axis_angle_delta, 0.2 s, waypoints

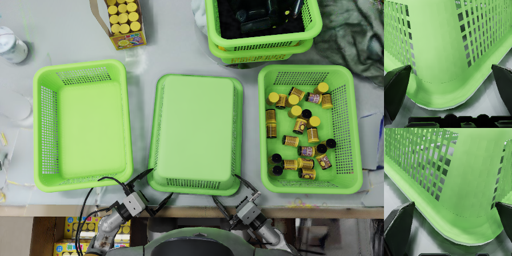R 145 -81 29, 72 65 -25, 68 -73 9, 82. L 158 106 33, 64 -73 -22, -76 -64 -8, 82. Camera 144 5 875, 20 1 -98, 0 -100 -1

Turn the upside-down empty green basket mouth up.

right position: 0.0 0.9 2.3; rotation: -0.04 -0.96 0.28 10.1
left position: -0.1 -0.9 2.2; rotation: 0.01 -0.98 -0.21 9.6
